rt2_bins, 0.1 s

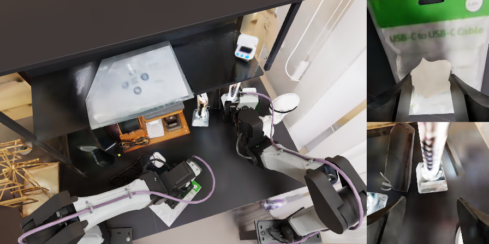R 425 -178 120, 96 -2 -28, -1 -100 3, 65. L 142 76 21, 22 -25 -94, -76 -65 -1, 47. Camera -14 28 907, 44 -1 -90, -4 -100 -2

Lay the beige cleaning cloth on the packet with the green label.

0 128 128 129 129 128 128 65 128 128 128 128 128 128 249
